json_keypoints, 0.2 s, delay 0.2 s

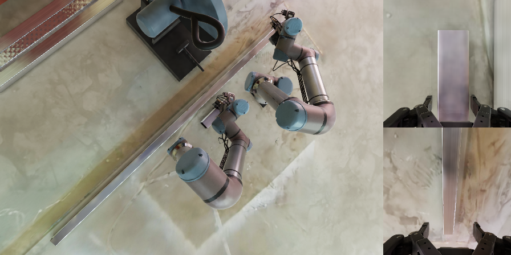R 241 -557 156, -1 -47 -88, 100 -1 -1, 80. L 130 -6 35, 0 0 -100, 100 0 0, 71. Camera 383 399 1287, -16 -17 -97, -67 -70 23
{"right": {"points": [241.8, -500.5, 262.3, 190.7, -556.5, 156.7, 290.9, -557.4, 156.1]}, "left": {"points": [129.6, -5.7, 155.4, 174.9, -6.1, 35.3, 84.2, -5.9, 35.4]}}

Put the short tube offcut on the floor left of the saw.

{"right": {"points": [241.7, -500.5, 262.2, 190.5, -556.6, 156.5, 290.9, -557.4, 156.1]}, "left": {"points": [130.7, -3.7, 154.9, 153.7, -4.2, 34.9, 107.5, -4.1, 35.0]}}
